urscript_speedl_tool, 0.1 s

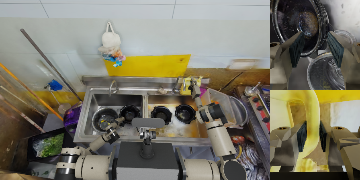R 483 1043 815, -1 3 100, 6 -100 3, 17. L -127 1357 559, 26 82 50, -43 57 -71, 35. Camera 1269, -1 83 56, 100 1 0

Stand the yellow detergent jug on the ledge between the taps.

speedl(in_tool([0.000, 0.000, 0.000, 0.00, 0.00, 0.00]), a=5) # right
rq_move(255) # right
speedl(in_tool([0.000, 0.000, 0.000, 0.00, 0.00, 0.00]), a=5) # left
rq_move(136) # left
